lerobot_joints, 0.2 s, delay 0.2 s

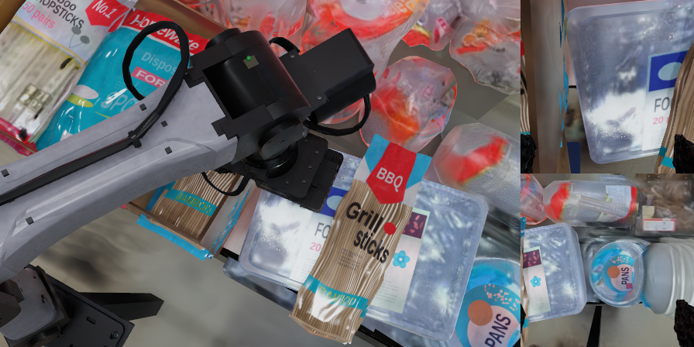R joints -14 77 99 -84 -7 -11, 273 -278 423, 47 0 -88, -3 -100 -2, 94. L joints -30 101 92 -77 8 -35, 280 40 269, -2 -14 -99, 7 -99 14, 88. Camera 153 -3 899, 19 10 -98, 47 -88 0
{"right_j1.pos": -14.1, "right_j2.pos": 76.8, "right_j3.pos": 98.9, "right_j4.pos": -84.4, "right_j5.pos": -6.5, "right_j6.pos": -11.3, "right_grip.pos": 100, "left_j1.pos": -30.4, "left_j2.pos": 101.4, "left_j3.pos": 91.7, "left_j4.pos": -76.8, "left_j5.pos": 7.6, "left_j6.pos": -35.4, "left_grip.pos": 94}

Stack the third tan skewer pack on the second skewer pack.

{"right_j1.pos": -14.1, "right_j2.pos": 76.8, "right_j3.pos": 98.9, "right_j4.pos": -84.4, "right_j5.pos": -6.5, "right_j6.pos": -11.3, "right_grip.pos": 100, "left_j1.pos": -18.6, "left_j2.pos": 94.7, "left_j3.pos": 84.8, "left_j4.pos": -75.4, "left_j5.pos": 13.4, "left_j6.pos": -21.8, "left_grip.pos": 93}
